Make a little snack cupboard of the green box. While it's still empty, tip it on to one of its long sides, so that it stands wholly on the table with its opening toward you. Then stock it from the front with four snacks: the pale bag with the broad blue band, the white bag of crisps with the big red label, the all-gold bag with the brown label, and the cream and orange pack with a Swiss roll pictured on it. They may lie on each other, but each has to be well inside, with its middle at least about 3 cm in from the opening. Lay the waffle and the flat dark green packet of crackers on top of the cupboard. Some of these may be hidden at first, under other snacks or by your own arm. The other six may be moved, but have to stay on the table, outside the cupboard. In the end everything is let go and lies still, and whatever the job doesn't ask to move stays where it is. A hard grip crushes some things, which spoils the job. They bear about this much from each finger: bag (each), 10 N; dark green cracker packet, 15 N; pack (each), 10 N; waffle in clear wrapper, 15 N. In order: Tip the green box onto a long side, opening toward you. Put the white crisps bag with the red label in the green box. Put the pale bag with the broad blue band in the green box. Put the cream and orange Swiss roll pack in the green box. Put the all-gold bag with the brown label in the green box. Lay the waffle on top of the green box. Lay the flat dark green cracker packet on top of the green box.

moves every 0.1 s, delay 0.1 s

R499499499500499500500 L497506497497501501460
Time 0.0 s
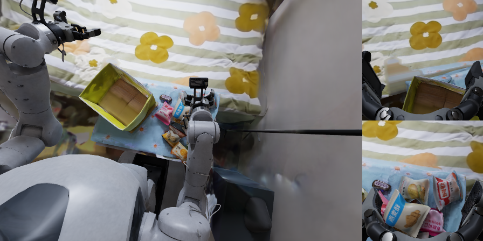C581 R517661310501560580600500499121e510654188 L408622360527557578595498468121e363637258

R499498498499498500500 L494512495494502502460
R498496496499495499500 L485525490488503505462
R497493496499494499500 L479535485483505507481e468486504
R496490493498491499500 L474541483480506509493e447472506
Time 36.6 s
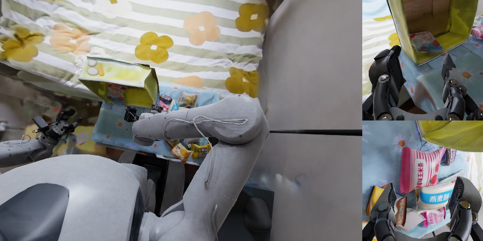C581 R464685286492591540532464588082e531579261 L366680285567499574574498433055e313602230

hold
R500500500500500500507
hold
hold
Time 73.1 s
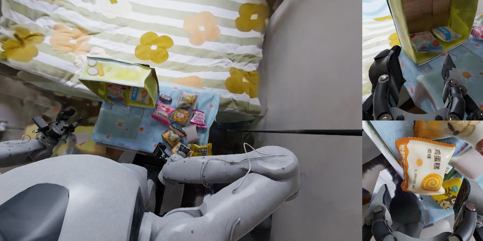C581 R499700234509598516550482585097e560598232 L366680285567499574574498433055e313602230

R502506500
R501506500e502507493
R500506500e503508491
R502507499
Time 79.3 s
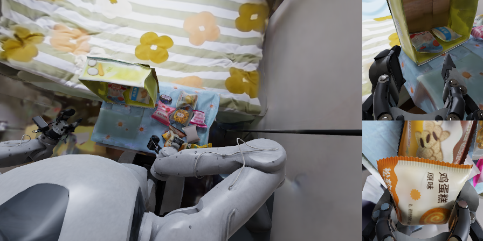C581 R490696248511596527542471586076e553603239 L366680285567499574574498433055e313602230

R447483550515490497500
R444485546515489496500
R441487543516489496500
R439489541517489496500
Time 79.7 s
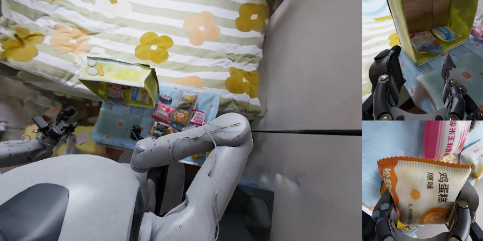C581 R471690268512587547529452582076e532604257 L366680285567499574574498433055e313602230

R438491539516489496500e424485529
R439490539516488495500
R440490539517489495500
R441490539517489495500
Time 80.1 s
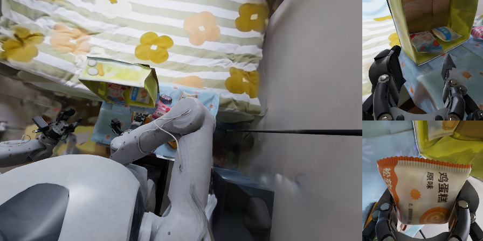C581 R447687284508574567514433573076e505601266 L366680285567499574574498433055e313602230

R453491545516490496500
R467493549515493497500
R490497551512497498500
R503499549510499499500e507511498
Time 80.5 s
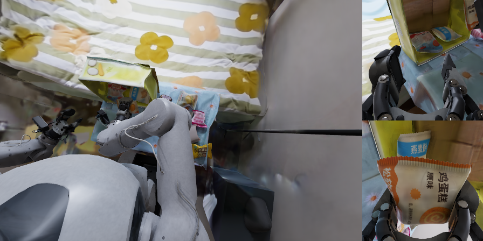C581 R430684302503557582503418557076e490601266 L366680285567499574574498433055e313602230

R513500549509501499500e514513498
R517501547507502500500
R515500541507501500500
R513500536506501499500
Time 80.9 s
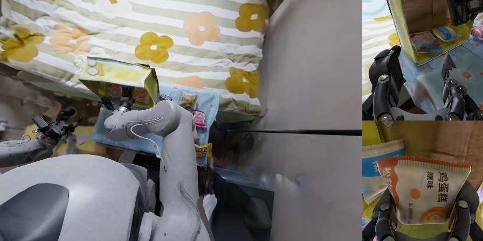C581 R433683322502547588502412547076e493604265 L366680285567499574574498433055e313602230

R509501523504501499500
R507500515e505507498
R503500506e505506498
R503501502
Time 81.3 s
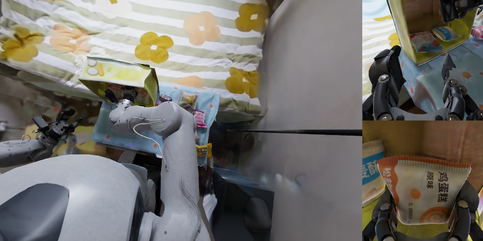C581 R436683330503542591501409542076e494606265 L366680285567499574574498433055e313602230

hold
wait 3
R501501501
R500503501
R500504501
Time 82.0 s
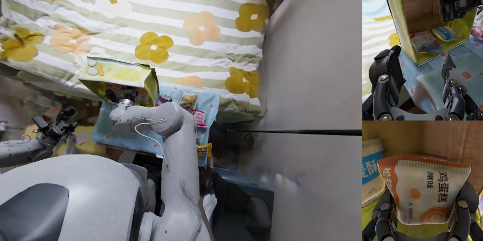C581 R436683331503542591502409542076e494607265 L366680285567499574574498433055e313602230

R499504500
R498504500
R498504499
R498504499
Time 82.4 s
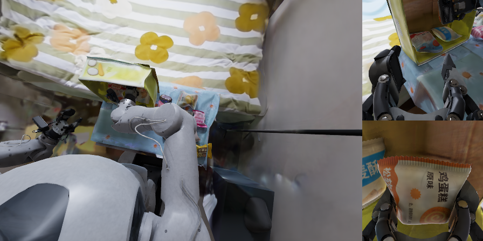C581 R437685331504542591502409542076e494608264 L366680285567499574574498433055e313602230

R498504499
R498503500e502508497
R498503500e503508497
R501505500
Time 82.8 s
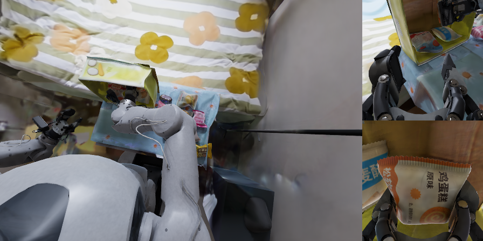C581 R436686331503542591501409542076e494610264 L366680285567499574574498433055e313602230

R501505500
R499503500
hold
hold
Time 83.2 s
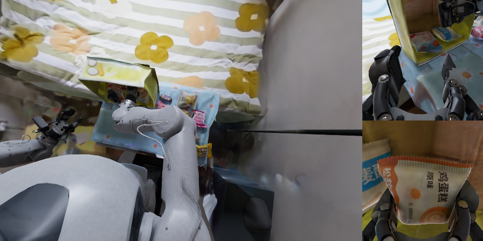C581 R437688331504542591502409542076e494612263 L366680285567499574574498433055e313602230

R498499499
R498499499
hold
hold
hold
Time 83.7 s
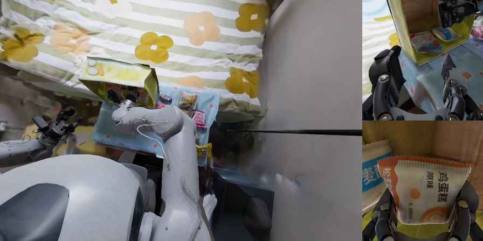C581 R436688331503542591502409542076e494612263 L366680285567499574574498433055e313602230

hold
R500500500501499500516
R500500500501500500516
R501501500500500500511
hold
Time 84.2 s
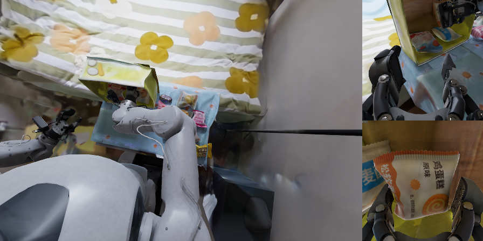C581 R436687331503541591501409541091e494612263 L366680285567499574574498433055e313602230

hold
hold
hold
R500498495
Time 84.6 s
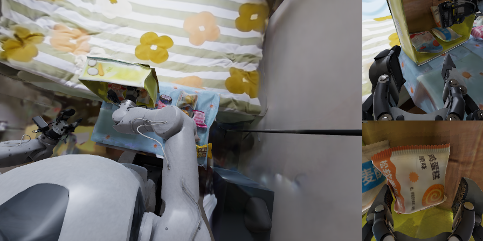C581 R436688331503541591501409541092e494612263 L366680285567499574574498433055e313602230

R499496491
R497491479499500500500
R496488468498500500500
R487491456494499500500
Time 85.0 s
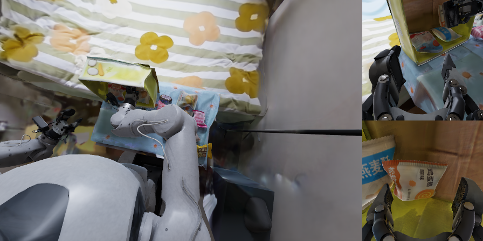C581 R436686324504543590502410543092e495610264 L366680285567499574574498433055e313602230

R482495449490499500500
R483497444488498501500e500500500
R489497442487498502500e495488504
R516501447486499502500
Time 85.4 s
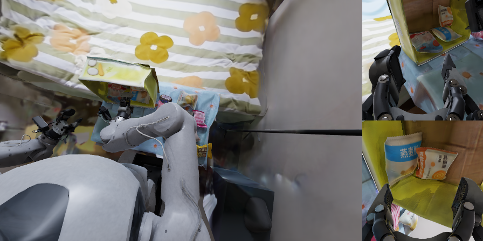C581 R431684303503556583503417556092e495607265 L366680285567499574574498433055e313602230

R536499456488498500500
R556503463487501499500e546480503
R560503467487501500500
R562503470488500500500
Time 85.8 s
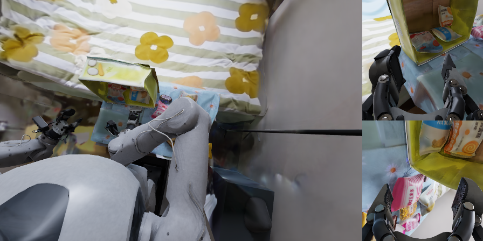C581 R446685284501571570503430571092e507600266 L366680285567499574574498433055e313602230

R564503469487501500500
R564503468487501500500
R563503469488502500500
R564503468487502500500
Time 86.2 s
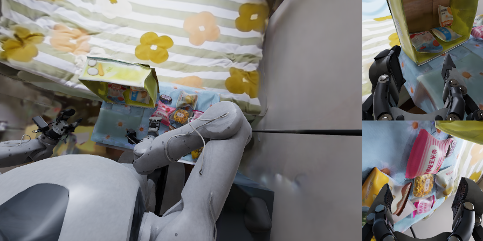C581 R470687270500583555502445583092e532593259 L366680285567499574574498433055e313602230

R564503468487502500500
R565502468488503500500
R564502468488503500500
R562503469488503500500
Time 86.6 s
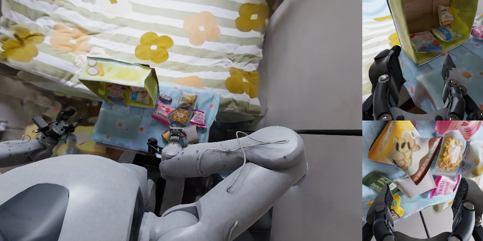C581 R495689256499593538502462593092e555583242 L366680285567499574574498433055e313602230

R538501484494503500500
R514498499e509497480
R501499502e503502494
hold
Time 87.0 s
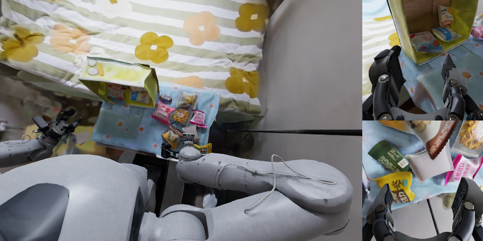C581 R507690250500595530504470595092e565576226 L366680285567499574574498433055e313602230

hold
hold
hold
R505502497499500500514
R508504494498500500514
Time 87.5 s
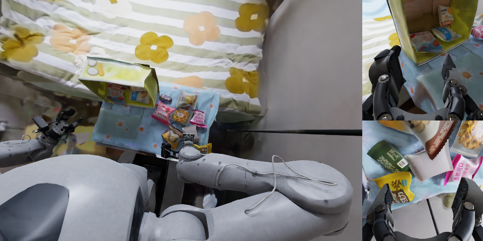C581 R507690250500595530504470595095e565576225 L366680285567499574574498433055e313602230

R518509488497500499508
R525513483496500499500
R531515479495501500500
R532516479495501500500
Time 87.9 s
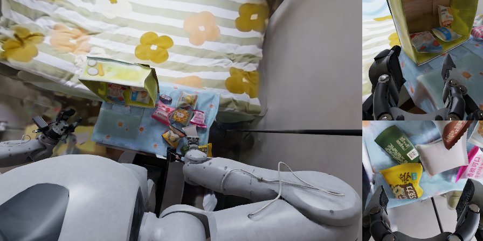C581 R515694244500597525503475597105e567575219 L366680285567499574574498433055e313602230

R528513482496501499500
R524511485497501499500
R516507491498501500500
R511505495498500499500
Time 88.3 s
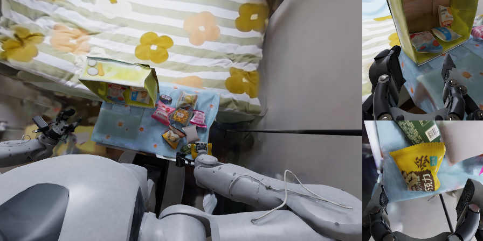C581 R525699236500598519504481598105e568573214 L366680285567499574574498433055e313602230

R505502498
hold
hold
hold
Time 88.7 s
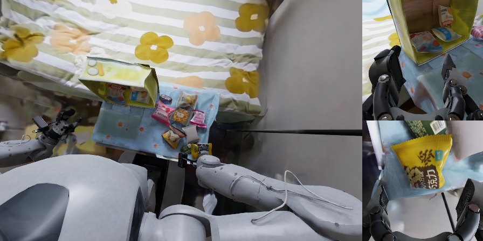C581 R527700235501598518504482598105e568572214 L366680285567499574574498433055e313602230

hold
R501503501500497500500
R502505501500495500500
R503507500500494500500
R502507500500494501500
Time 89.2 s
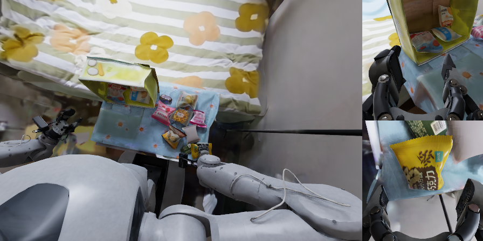C581 R527701236500598519499481598105e568573215 L366680285567499574574498433055e313602230

R502506500499495500500
R502506500
R500506500
R500507500
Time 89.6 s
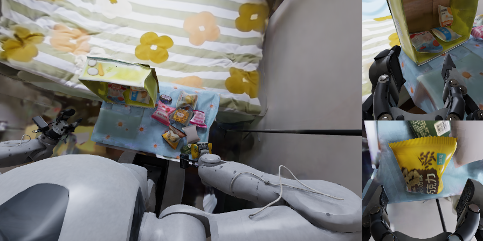C581 R528704237499598518493482598105e568574216 L366680285567499574574498433055e313602230

R500507500
R500507500
R500507499
R500507500
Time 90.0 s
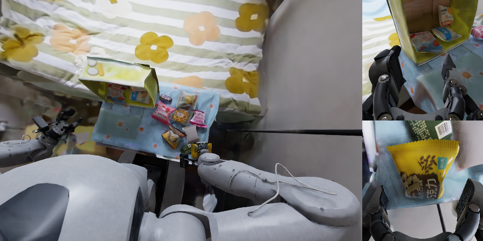C581 R527706237499598518493482598105e568576217 L366680285567499574574498433055e313602230

R500507500
R500508500
R500507500
R500507500
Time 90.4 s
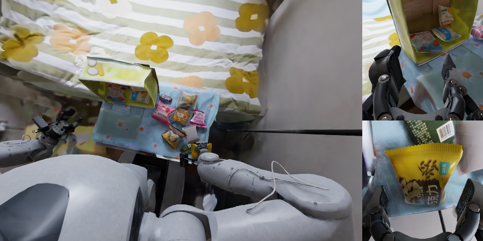C581 R527709237498598518493482598105e568579218 L366680285567499574574498433055e313602230

R501507501
R501507501
R500507501
R499506500
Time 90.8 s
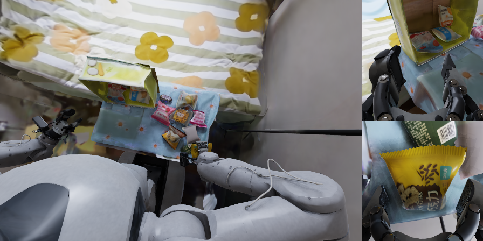C581 R528712238499598518493482598105e567581220 L366680285567499574574498433055e313602230

R499505499
R499505499
R500505500
R500505500
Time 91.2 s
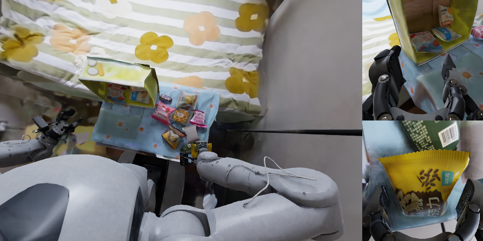C581 R527714238499598518493482598105e567583221 L366680285567499574574498433055e313602230

R500505500
R499504500
R499503500
R500501500
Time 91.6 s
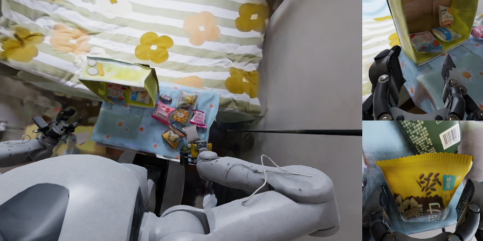C581 R527715238499598518493482598105e567584222 L366680285567499574574498433055e313602230

hold
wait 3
R500500500500501501495
R500500500500501501495
R501500499500500500494
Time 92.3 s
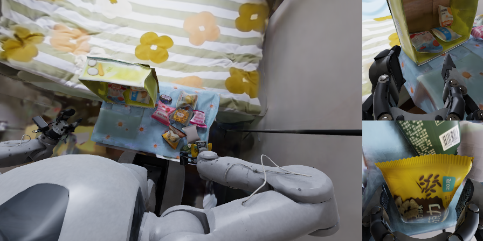C581 R527715238498598518494482598103e567584222 L366680285567499574574498433055e313602230

R500500499500500500494
R500500500501500500494
R500500500501500500494
R499500499500500500494
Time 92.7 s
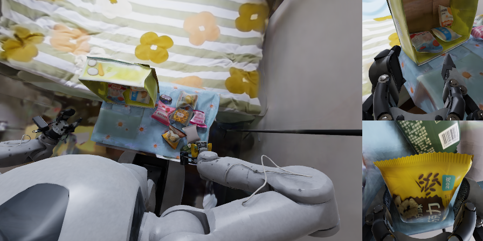C581 R528715238498598518494481598095e567584222 L366680285567499574574498433055e313602230

R499500499500500500494
R499500499500500500494
R500500500500500500494
R500500500500500500494
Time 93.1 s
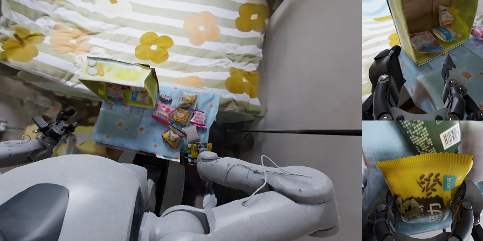C581 R527715238498598518494482598087e567584222 L366680285567499574574498433055e313602230

R500500500500500500494
R500500500500500500494
R500500500500500500494
R500500500500500500494
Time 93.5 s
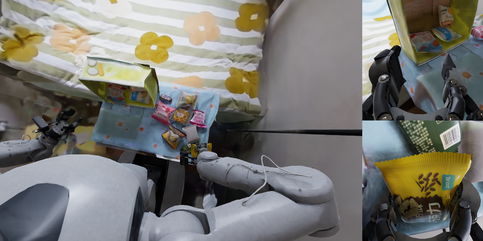C581 R527715238498598518494482598079e567584222 L366680285567499574574498433055e313602230

R500500500500500500494
R500500500500500500494
R500500500500500500494
R500500500500500500494
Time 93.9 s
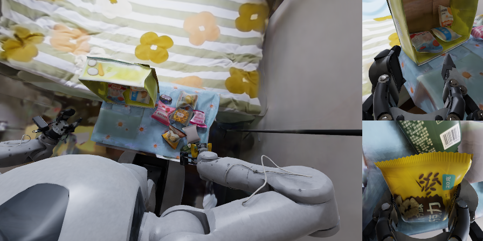C581 R527715238498598518494482598074e567584222 L366680285567499574574498433055e313602230

R500500500500500500495
R500500500500500500507
R498497500
R496493500
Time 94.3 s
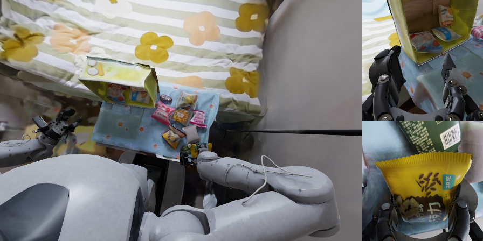C581 R527715238498598518494482598074e567584221 L366680285567499574574498433055e313602230

R492485500
R490479500
R489479500
R491481501
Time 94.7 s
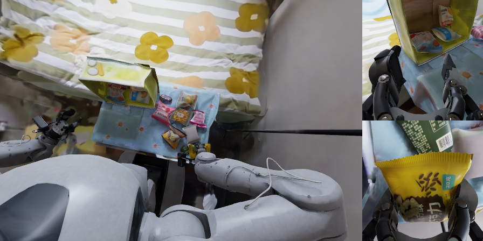C581 R524709237498598518494482598074e567581220 L366680285567499574574498433055e313602230

R494487501
R496491501
R499496500
hold
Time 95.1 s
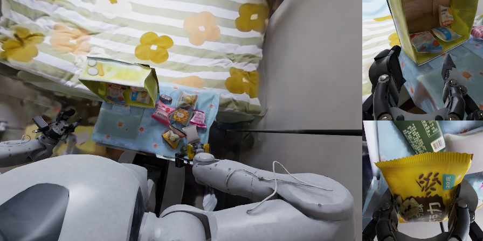C581 R522704237498598518494482598074e568578218 L366680285567499574574498433055e313602230

hold
hold
R498490502
R496481503
R475479517506499502500
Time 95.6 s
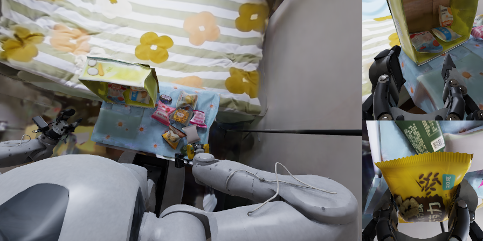C581 R521702237498598518494482598074e567577219 L366680285567499574574498433055e313602230

R457481528511499503500
R443486530513498505500
R438490530513497505500
R436492529512496505500
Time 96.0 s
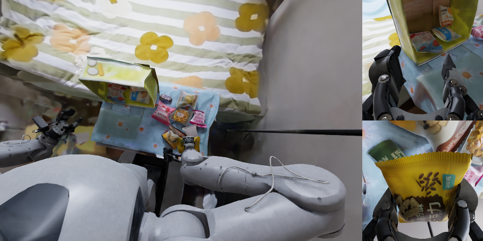C581 R502694252495593536495463593074e563583228 L366680285567499574574498433055e313602230

R434493528511496506500e471535546
R435493530512496505500e467537541
R436492531513497505500
R435491531513497505500
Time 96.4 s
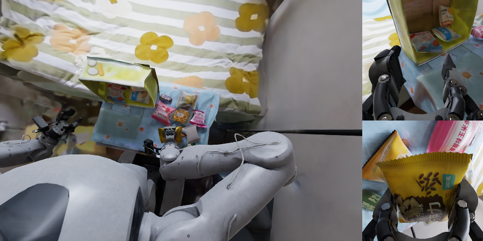C581 R481691263489586551495449586074e553595243 L366680285567499574574498433055e313602230

R435491531513497505500
R434491531513497505500
R434491531514497505500
R434491530515497506500e451526516
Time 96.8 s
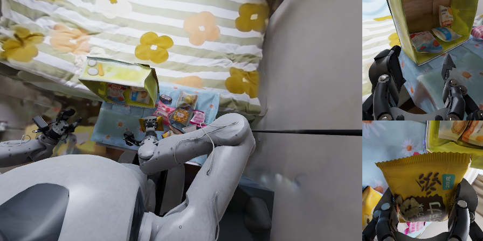C581 R457687277483573566497433574074e534605256 L366680285567499574574498433055e313602230

R434492528515497506500e451527510
R435493527515498505500
R434492526515498505500
R433492525516497506500
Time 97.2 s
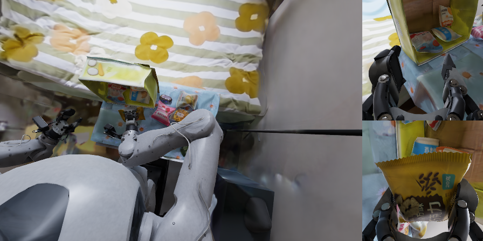C581 R428683291475553581501416554074e511616259 L366680285567499574574498433055e313602230

R433493524517498506500e448527489
R440494529516498505500e455527484
R447496532514498505500
R472497542509500504500
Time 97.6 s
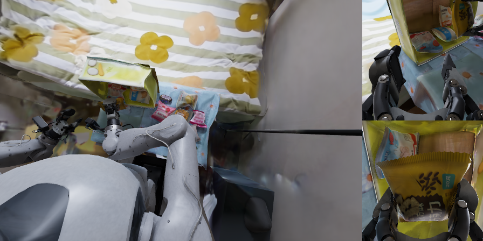C581 R407681302470532590506407536074e495623257 L366680285567499574574498433055e313602230

R490497546505500502500
R507498550e505505497
R512498548e508505498
R516502541
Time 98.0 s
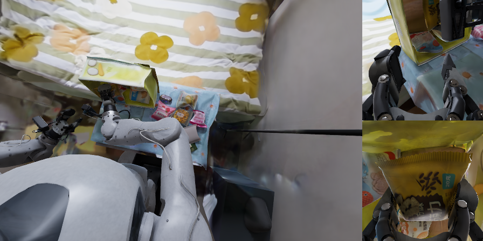C581 R402679321467525591508405529074e490625255 L366680285567499574574498433055e313602230

R513501534
R508499523
R506499516
R502500507
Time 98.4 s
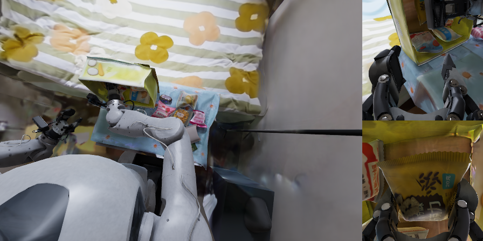C581 R406680332468525591508405529074e492625255 L366680285567499574574498433055e313602230

R501499503
hold
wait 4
R499501500
R499503500
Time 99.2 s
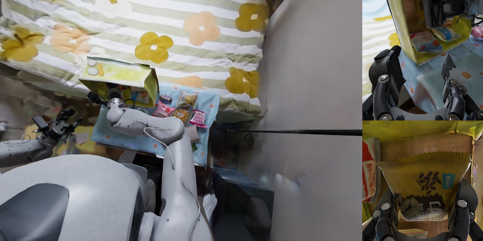C581 R407680334469525592508405529074e492625255 L366680285567499574574498433055e313602230

R499504500
R498505498
R498505498
R499506498
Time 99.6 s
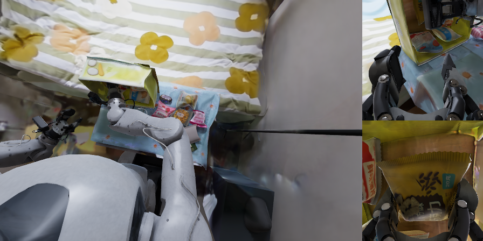C581 R407681334469525592508405529074e491625255 L366680285567499574574498433055e313602230

R499506498
R499505498
R499505498
R499505499e500508494
